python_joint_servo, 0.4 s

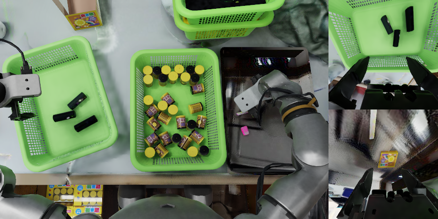R joints -79 -61 100 37 -8 -17 54, 343 -301 49, 18 -29 -94, 86 51 1, 63. L joints -85 82 -86 47 -22 -9 -84, 291 356 138, 11 -11 -99, -97 -25 -8, 81. Camera 145 9 708, 21 -1 -98, 0 -100 1
right.servo_j([-1.373, -1.060, 1.741, 0.639, -0.132, -0.292, 0.936])
right.gripper.move(0.063)
left.servo_j([-1.485, 1.437, -1.508, 0.817, -0.380, -0.161, -1.464])
left.gripper.move(0.081)

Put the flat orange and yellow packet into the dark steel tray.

right.servo_j([-1.526, -1.250, 1.591, 0.467, -0.120, -0.354, 1.220])
right.gripper.move(0.082)
